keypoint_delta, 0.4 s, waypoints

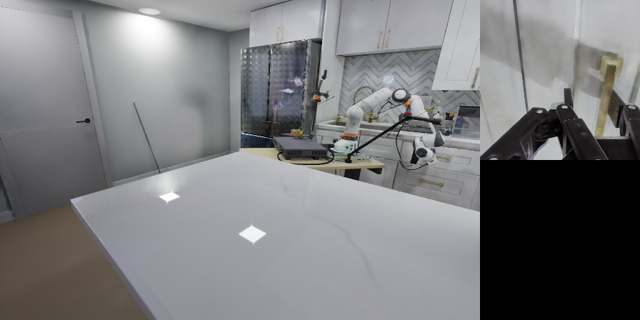R 1598 567 1796, 77 30 56, 21 -95 22, 38. Camera 404, 0 31 95, 100 0 0

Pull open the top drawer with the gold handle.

R495484496498506500501497503
